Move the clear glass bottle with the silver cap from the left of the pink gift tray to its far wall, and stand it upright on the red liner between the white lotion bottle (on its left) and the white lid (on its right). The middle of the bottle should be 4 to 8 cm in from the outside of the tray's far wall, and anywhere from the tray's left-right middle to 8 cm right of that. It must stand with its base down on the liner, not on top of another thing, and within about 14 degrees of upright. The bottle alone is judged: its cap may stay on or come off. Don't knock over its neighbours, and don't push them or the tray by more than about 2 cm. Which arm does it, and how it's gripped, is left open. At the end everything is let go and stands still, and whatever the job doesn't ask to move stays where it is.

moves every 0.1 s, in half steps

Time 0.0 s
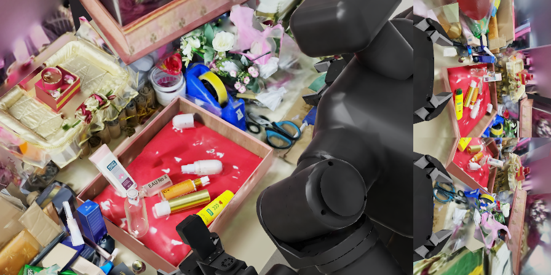C551 R564762506425557533538495592107e656704423 L483766389446561558573499568107e572701304

L486502521502500502491
L471504544504502504491
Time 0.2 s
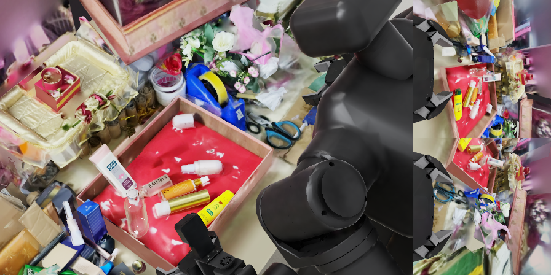C551 R564762506425557533538495592107e656704423 L481767391446560559573499568102e570703304

L457502567507502508481e431556509
L448502580509502509485e415560512
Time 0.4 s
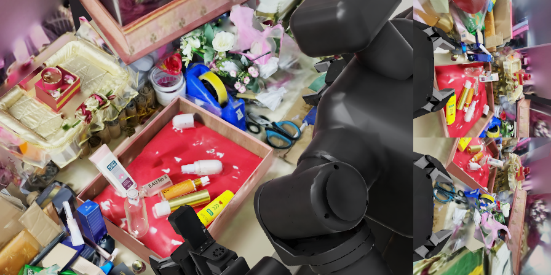C551 R564762506425557533538495592107e656704423 L477767398444557560573499569091e564709306

L446502586509506511487
L446502584509504509494
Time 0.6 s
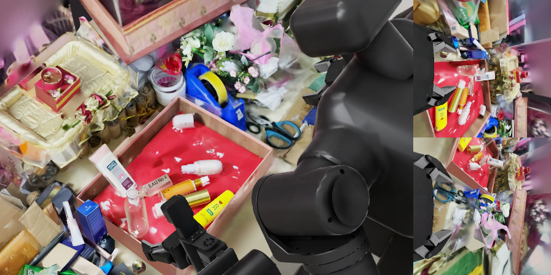C551 R564762506425557533538495592107e656704423 L472768406444554563574499567084e557714309

L455500568507502508500
L464498553505502508500e439528517
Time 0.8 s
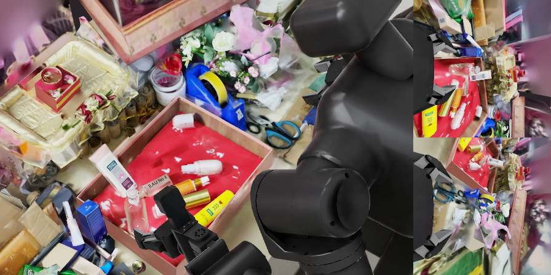C551 R564762506425557533538495592107e656704423 L468768412443551564574499567082e553718312

L480498530e454512499
L493498513
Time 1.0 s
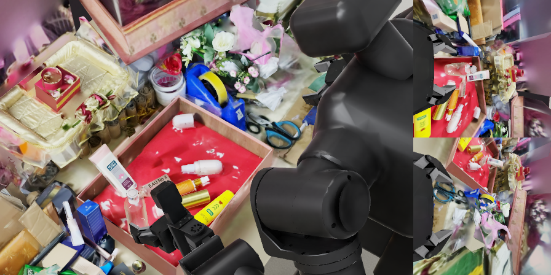C551 R564762506425557533538495592107e656704423 L466768414442550565575500566082e549719312

hold
hold
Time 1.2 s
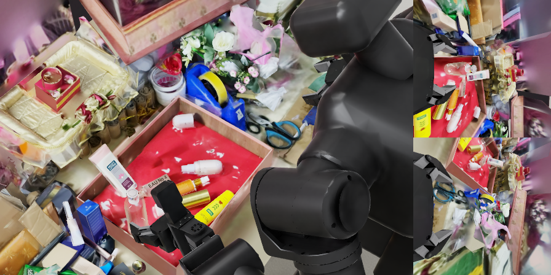C551 R564762506425557533538495592107e656704423 L466768415442550565575500566082e548720313

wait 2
L483514519
L467528537
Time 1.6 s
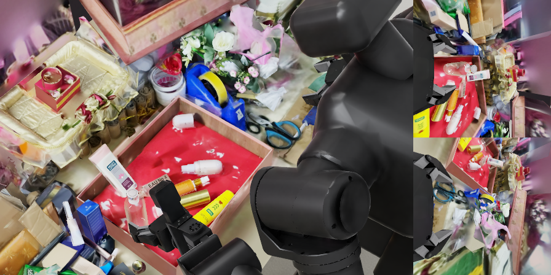C551 R564762506425557533538495592107e656704423 L465770416443550564575500566082e547721315

L456534550
L452534554e437528543
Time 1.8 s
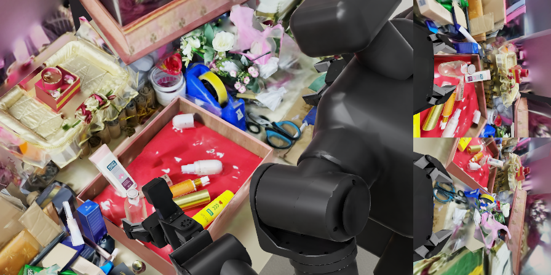C551 R564762506425557533538495592107e656704423 L461774421443550564575500567082e542724319

L461526545e440518531
L470516532
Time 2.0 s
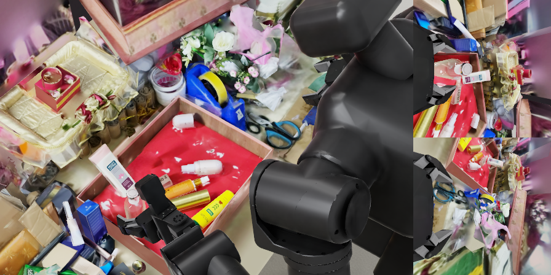C551 R564762506425557533538495592107e656704423 L457777424442550564575500567082e538726321

L485508519502500500460
L495502508502500500460
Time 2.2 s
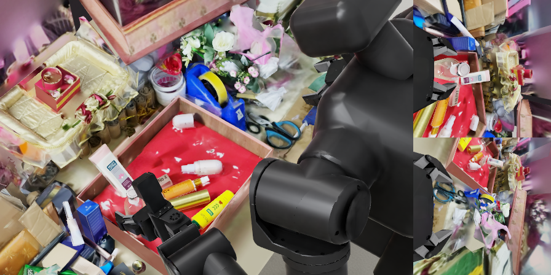C551 R564762506425557533538495592107e656704423 L456778426442550565575500566072e536726323

L500500502500500500460
L502500502500500500460
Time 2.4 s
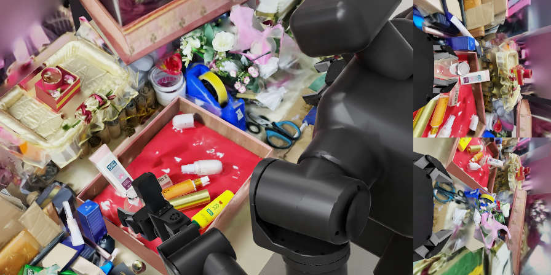C551 R564762506425557533538495592107e656704423 L456778427442550565575500566051e536726323

L500500500500500500460
L500500500500500500460
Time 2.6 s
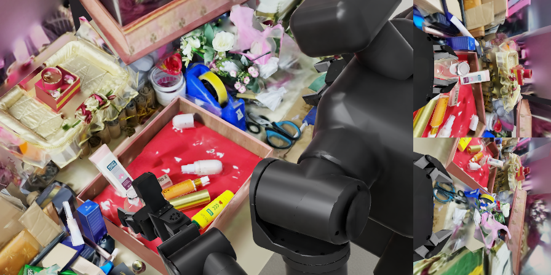C551 R564762506425557533538495592107e656704423 L456778427442550565575500566051e536726323

L500500500500500500460
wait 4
L500470500
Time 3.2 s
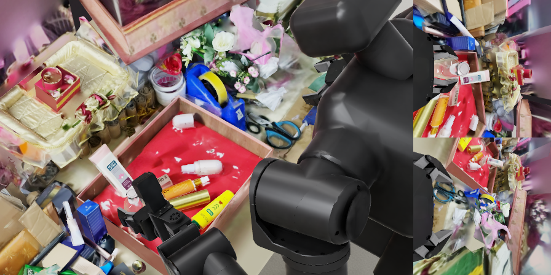C551 R564762506425557533538495592107e656704423 L456777426443550565575500566051e536726323

L500440500
L499420510
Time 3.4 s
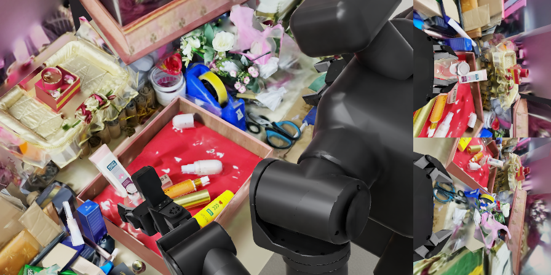C551 R564762506425557533538495592107e656704423 L456771427443551564575500566051e535726322

L501420518e479498494
L501450516e480498496
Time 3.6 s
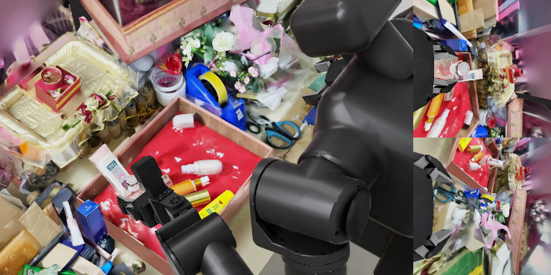C551 R564762506425557533538495592107e656704423 L457765428443551564574500567051e534726322

L497474508
L498496502
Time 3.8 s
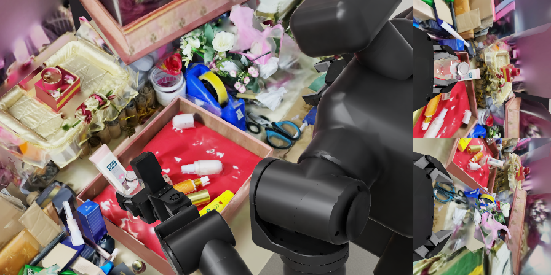C551 R564762506425557533538495592107e656704423 L456764429442550565575500566051e533726322

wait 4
L506496526500504500490
L512494551500508500490
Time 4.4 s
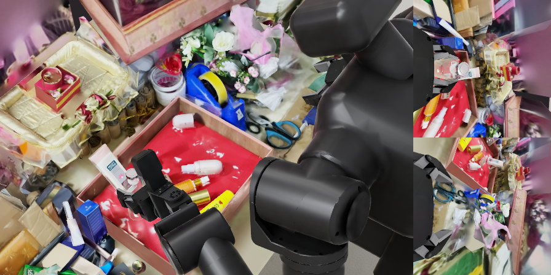C551 R564762506425557533538495592107e656704423 L457763432444550565576500565051e532727324

L518492581500512500490
L519490597502512500490
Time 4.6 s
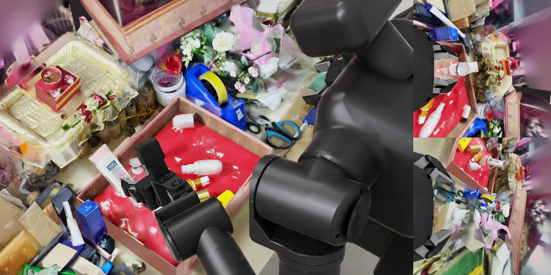C551 R564762506425557533538495592107e656704423 L459763440447551568579500562051e529728329

L520488607502514500490
L520488609502514502490e445508566
